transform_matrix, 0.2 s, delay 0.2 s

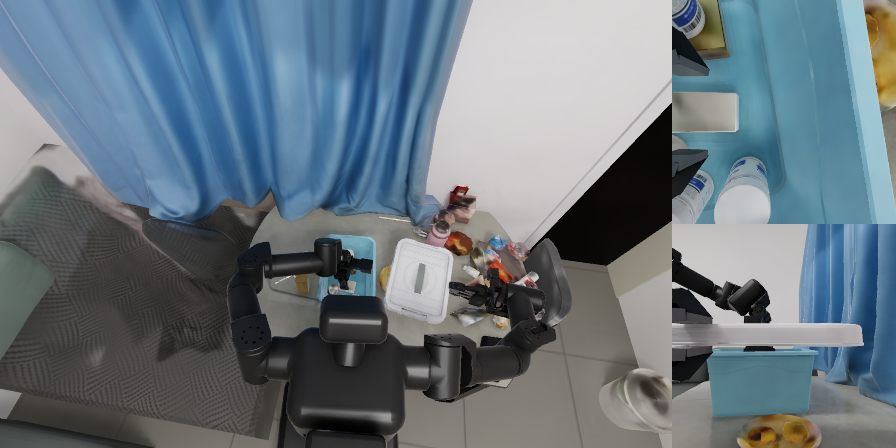R 358 -382 196, 23 97 4, 0 4 -100, 20. L 414 2 78, -4 -24 -97, -98 19 -1, 63. Camera -187 23 1410, 55 3 -84, 6 -100 1
right matrix: 0.973 0.004 0.230 0.358 -0.230 0.037 0.972 -0.382 -0.005 -0.999 0.037 0.196; gripper: 0.020
left matrix: -0.181 -0.983 -0.039 0.414 -0.953 0.185 -0.239 0.002 0.242 -0.006 -0.970 0.078; gripper: 0.063

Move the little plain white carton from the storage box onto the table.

right matrix: 0.973 0.004 0.230 0.358 -0.230 0.040 0.972 -0.383 -0.005 -0.999 0.040 0.196; gripper: 0.000
left matrix: -0.184 -0.982 -0.042 0.412 -0.953 0.188 -0.238 0.002 0.242 -0.004 -0.970 0.071; gripper: 0.064
